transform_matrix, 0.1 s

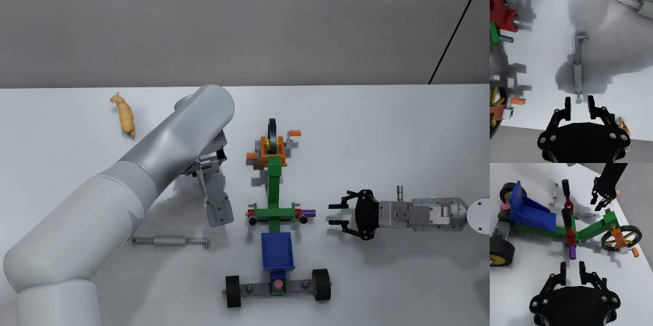R 487 -87 70, 16 89 -42, 92 3 40, 21. L 586 167 57, 17 6 -98, -33 94 0, 27. Camera 110 81 1052, 44 0 -90, 1 -100 0
right matrix: -0.366 0.917 0.156 0.487 0.446 0.026 0.895 -0.087 0.817 0.397 -0.418 0.070; gripper: 0.021
left matrix: -0.927 -0.333 0.174 0.586 -0.328 0.943 0.056 0.167 -0.182 -0.005 -0.983 0.057; gripper: 0.027

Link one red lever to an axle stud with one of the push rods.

right matrix: -0.367 0.917 0.157 0.487 0.446 0.025 0.895 -0.087 0.816 0.398 -0.419 0.070
left matrix: -0.928 -0.330 0.170 0.587 -0.326 0.944 0.052 0.168 -0.177 -0.007 -0.984 0.034
